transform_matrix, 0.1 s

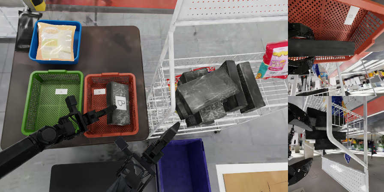R 287 -406 197, 71 -71 -1, 1 0 100, 80. L 428 -155 -74, 44 -72 -53, 2 -58 81, 48. Camera 171 -218 867, 32 -10 -94, -5 -99 9
right matrix: 0.708 0.006 0.706 0.287 0.706 -0.001 -0.708 -0.406 -0.004 1.000 -0.005 0.197; gripper: 0.080
left matrix: 0.898 0.019 0.440 0.428 0.367 -0.583 -0.725 -0.155 0.243 0.812 -0.531 -0.074; gripper: 0.048

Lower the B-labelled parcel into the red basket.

right matrix: 0.709 0.008 0.705 0.286 0.705 -0.002 -0.709 -0.406 -0.004 1.000 -0.007 0.197
left matrix: 0.898 0.019 0.439 0.427 0.367 -0.584 -0.724 -0.155 0.242 0.812 -0.532 -0.075; gripper: 0.005
